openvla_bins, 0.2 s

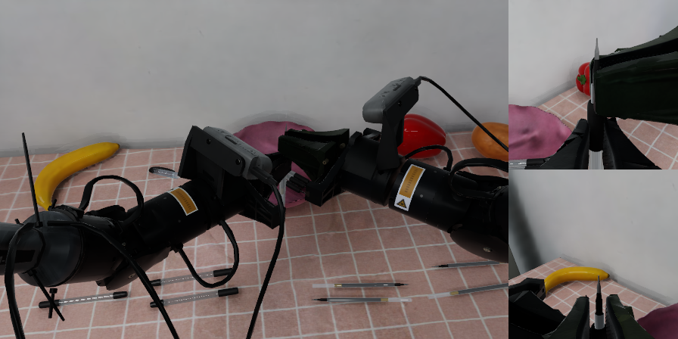R 46 -32 512, -80 -35 48, 60 -47 65, 9. L 31 -7 532, 75 -37 54, 66 45 -61, 9. Camera 557, -7 -70 -71

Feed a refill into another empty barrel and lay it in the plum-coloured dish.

127 128 127 127 128 128 45 128 128 128 128 128 128 12
